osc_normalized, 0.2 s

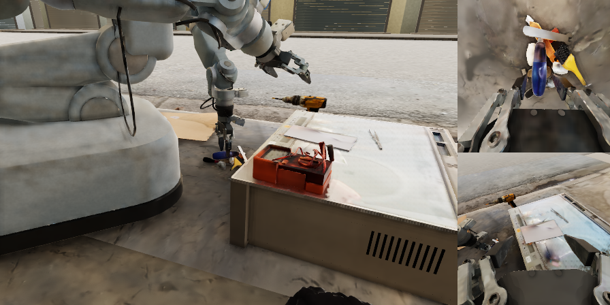R 298 -323 372, 78 24 -59, 28 -96 -2, 101. L 273 31 42, 0 0 -100, 1 -100 0, 51. Camera -196 -961 512, 40 82 -40, 90 -44 0

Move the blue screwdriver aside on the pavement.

[0.000, 0.000, 0.000, 0.000, 0.000, 0.000, -1.00, 0.003, 0.001, -0.031, -0.001, -0.002, -0.003, 0.01]
